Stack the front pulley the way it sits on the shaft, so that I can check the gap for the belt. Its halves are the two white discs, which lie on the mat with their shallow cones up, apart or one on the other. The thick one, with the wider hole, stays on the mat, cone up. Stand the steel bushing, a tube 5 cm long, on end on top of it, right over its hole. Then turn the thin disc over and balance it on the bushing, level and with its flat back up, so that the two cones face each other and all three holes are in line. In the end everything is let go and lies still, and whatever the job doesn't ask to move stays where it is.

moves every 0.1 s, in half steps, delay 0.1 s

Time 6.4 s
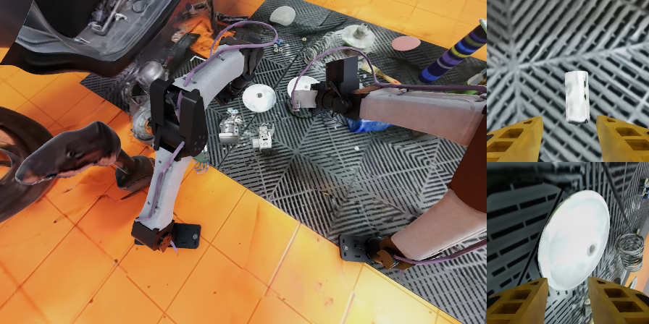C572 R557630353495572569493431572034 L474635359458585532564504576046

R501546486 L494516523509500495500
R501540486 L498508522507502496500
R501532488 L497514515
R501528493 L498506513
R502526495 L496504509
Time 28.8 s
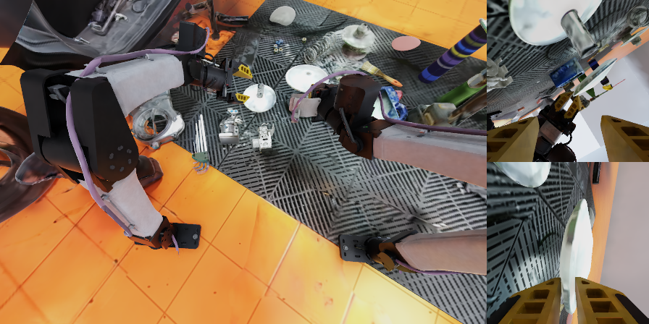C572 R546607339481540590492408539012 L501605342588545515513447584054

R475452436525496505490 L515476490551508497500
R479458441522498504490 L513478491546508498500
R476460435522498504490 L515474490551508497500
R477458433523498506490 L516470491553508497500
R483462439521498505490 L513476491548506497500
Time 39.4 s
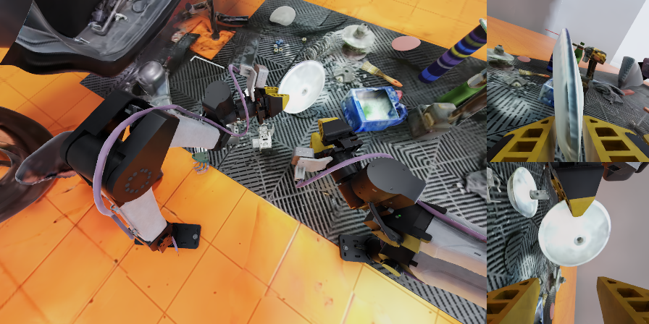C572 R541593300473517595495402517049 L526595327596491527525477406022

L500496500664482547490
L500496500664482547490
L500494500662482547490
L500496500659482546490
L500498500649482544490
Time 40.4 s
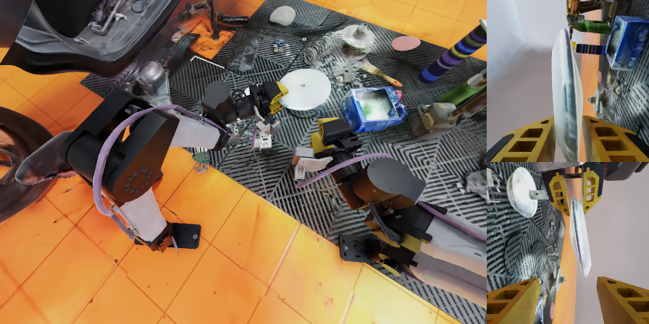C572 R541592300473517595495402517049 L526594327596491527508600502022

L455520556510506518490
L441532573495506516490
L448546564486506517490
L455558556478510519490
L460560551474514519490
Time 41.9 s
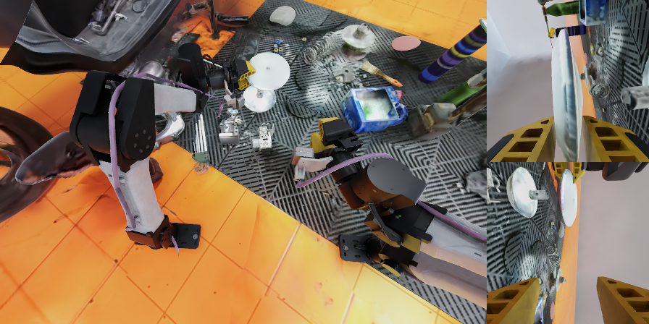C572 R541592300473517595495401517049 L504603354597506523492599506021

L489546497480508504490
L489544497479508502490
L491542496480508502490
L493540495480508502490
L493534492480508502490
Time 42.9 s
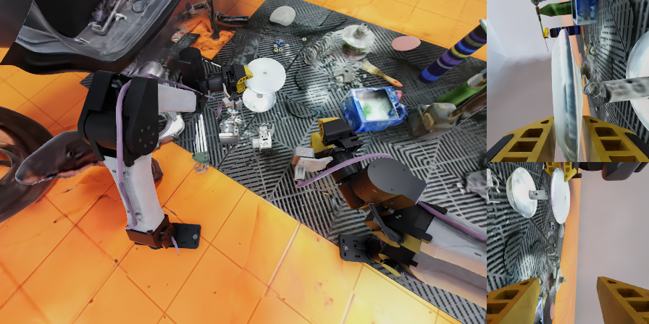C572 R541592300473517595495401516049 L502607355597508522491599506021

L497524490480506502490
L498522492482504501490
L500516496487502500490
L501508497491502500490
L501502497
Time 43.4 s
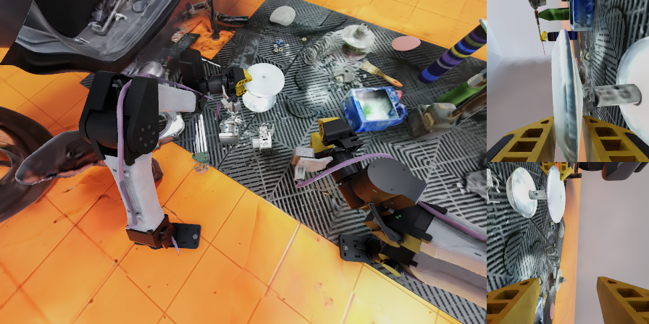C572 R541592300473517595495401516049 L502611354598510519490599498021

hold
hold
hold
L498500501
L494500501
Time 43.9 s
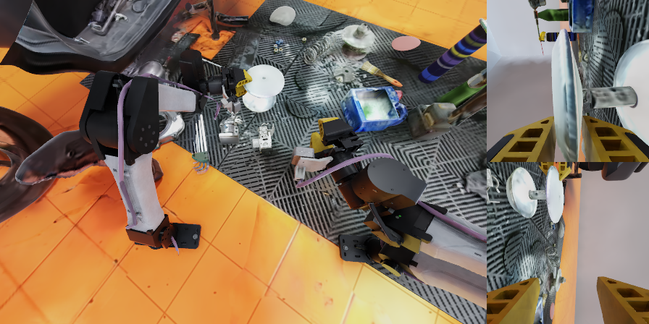C572 R541592300473517595495401516049 L502611354598510518490599497021

L492504502
L490506503504500498490
L490508503
L492508502
L496506500
hold
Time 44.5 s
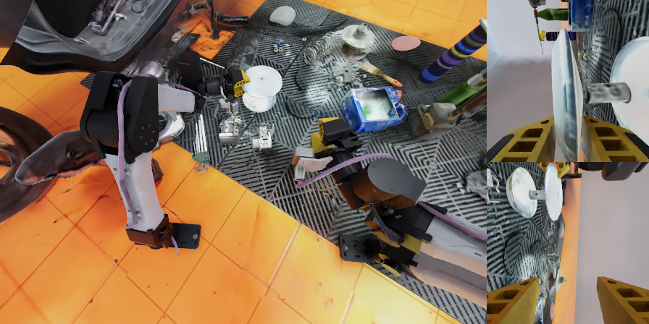C572 R541592300473517595495401516049 L500612355598510518491599496021

L500502500
L500506500
L500510500
L500512500
L500510500
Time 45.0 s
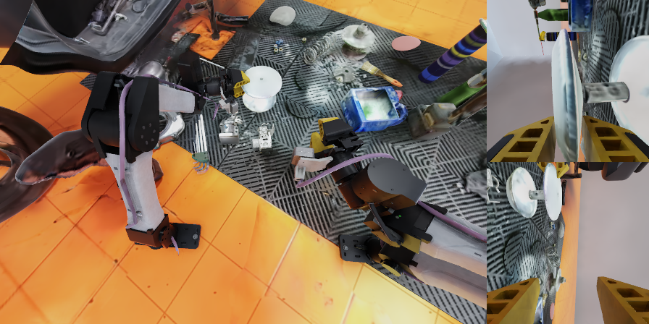C572 R541592300473517595495401516049 L500613355598510518491600497021

L499510498
L499510498500500500490
L499510498
L499512498
L499514498
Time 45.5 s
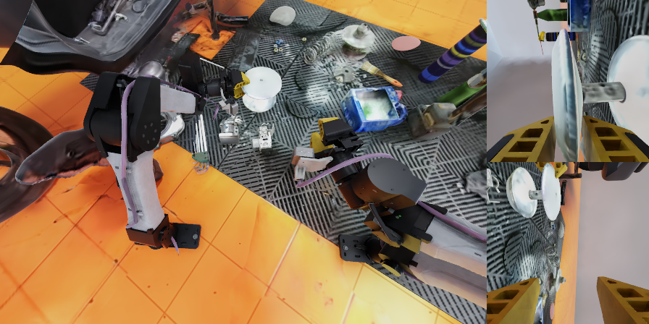C572 R541592300473517595495401516049 L500614355598509518491600498021

L499518498
L499520498
L499522498
L500524500494498501490
L500528500492498502490
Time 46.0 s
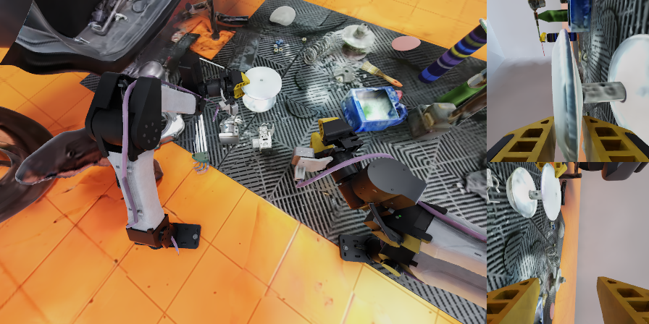C572 R541592300473517595495401516049 L500614355598508517492600500021

L500530500492498502490
L500532500492498502490
L500534500490498503490
L499534498490496503490
L497534499490496503490
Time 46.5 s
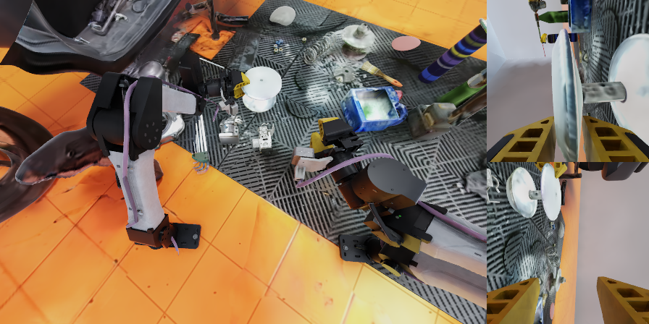C572 R541592300473517595495401516049 L500614355598508517492600500021

L497534499490496503490
L499534498490496503490
L499534498490496503490
L499534498488496504490
L499534498488496504490
L499534498488496504490
L499532498488496504490
L500500500500500500490
L500500500
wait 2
L500500500500500500539
L500500500500500500539
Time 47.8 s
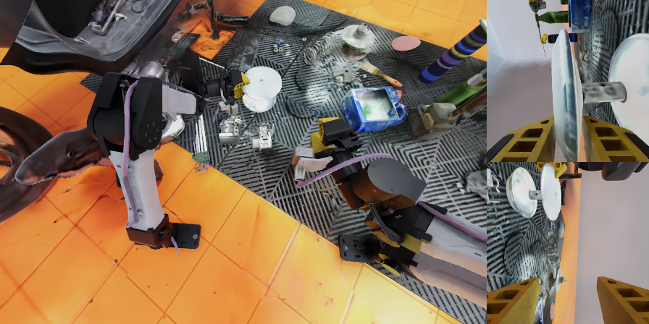C572 R541592300473517595495401516049 L500614355598508517492600501029

L500500500500500500530
L500490500
L500486500
L500486500
L486486499
L472488495
L457488492
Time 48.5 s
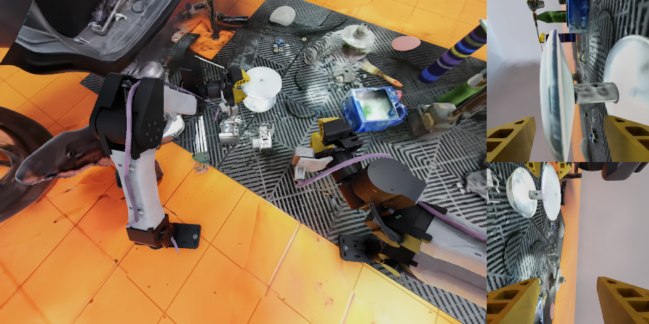C572 R541592300473517595495401516049 L499616355598508517492600499059

L448486487
L444470476504494500500
L442456465506488499500
L458430452511474499500
L473410453515464499500
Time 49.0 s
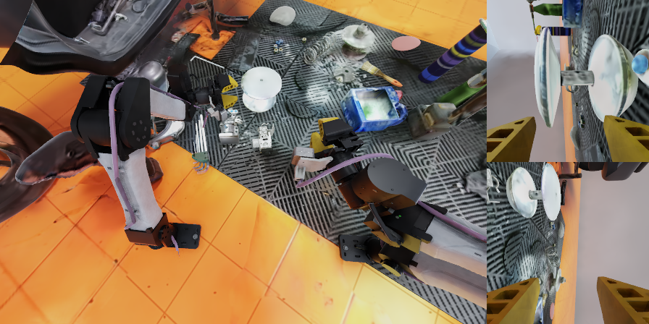C572 R541592300473517595495401516049 L487618350596511525491599493059

L485402456515454499500
L487398464515450499500
L495420482514464497500
L497446499512476496500
L497468511507486496500
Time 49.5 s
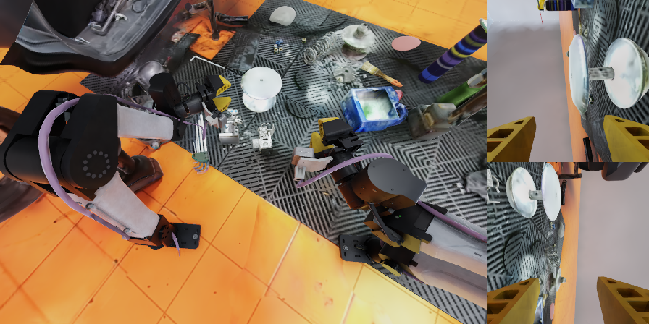C572 R541592300473517595495401516049 L485605342588510547491600496059

L498482505503492496500
L501482502505496497500
L502480499
L503482496
L503484496
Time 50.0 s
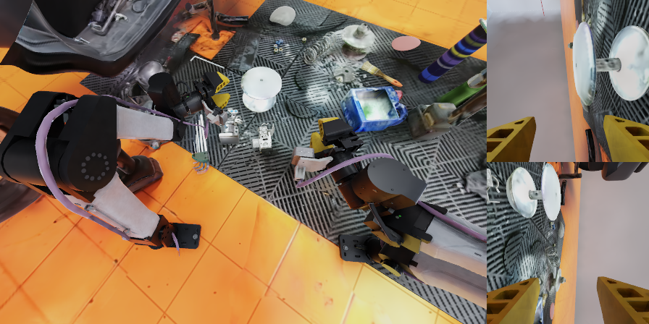C572 R541592300473517595495401516049 L484605343586509551492600496059

L503486496
L504488498
L502492499
hold
hold
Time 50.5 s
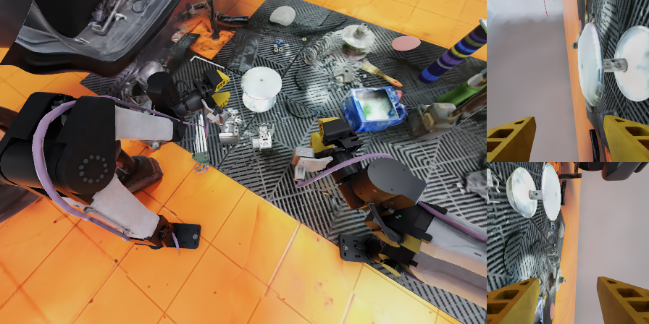C572 R541592300473517595495401516049 L484603343586508551492600498059

hold
hold
hold
hold
hold
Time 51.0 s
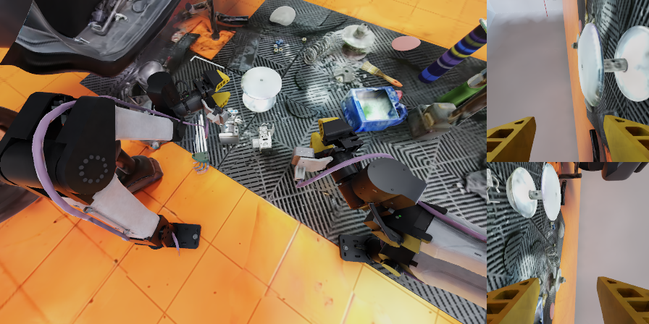C572 R541592300473517595495401516049 L484603343586508551492600498059

hold
hold
hold
hold
hold
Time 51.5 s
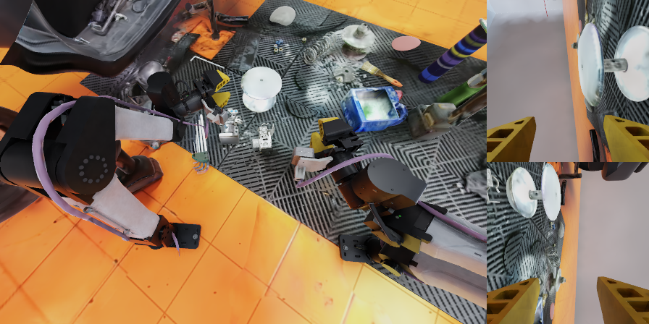C572 R541592300473517595495401516049 L484603343586508551492600498059

hold
hold
hold
hold
hold
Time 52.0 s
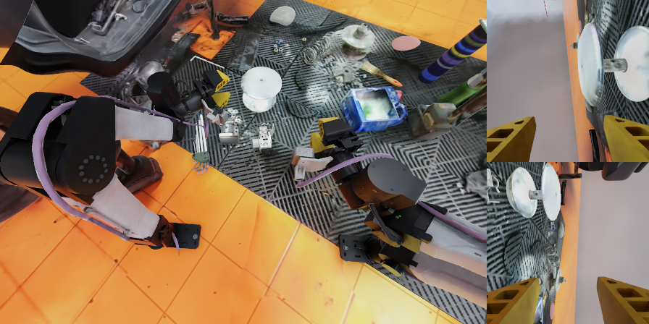C572 R541592300473517595495401516049 L484603343586508551492600498059

done
